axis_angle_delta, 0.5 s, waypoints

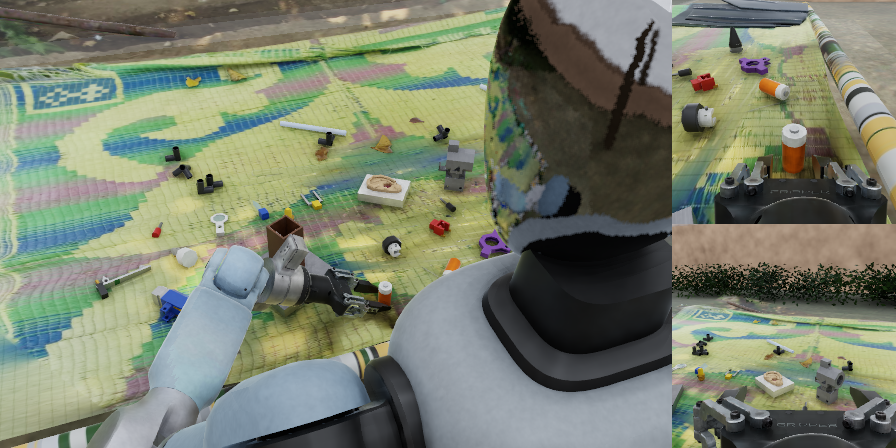R 424 -334 234, 93 25 -26, 25 -97 0, 104. L 470 -59 12, -1 -87 -49, -100 2 -2, 42. Camera -243 272 883, 71 -24 -66, -32 -95 0

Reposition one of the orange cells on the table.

left position: 0.1 0.0 0.3; rotation: -0.06 -0.86 -0.51 0.4; gripper: 0.0
